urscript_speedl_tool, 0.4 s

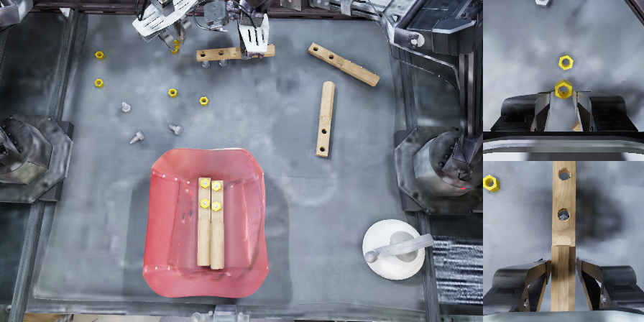R 8 777 529, -25 97 -3, -8 1 100, 26. L -154 769 542, -1 100 0, 74 1 68, 18. Camera 831, 0 95 30, 100 0 0

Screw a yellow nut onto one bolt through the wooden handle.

speedl(in_tool([0.000, -0.001, 0.000, 0.00, 0.00, 0.00]), a=5) # right
rq_move(255) # right
speedl(in_tool([-0.001, 0.002, -0.001, 0.00, 0.00, 0.01]), a=5) # left
rq_move(255) # left
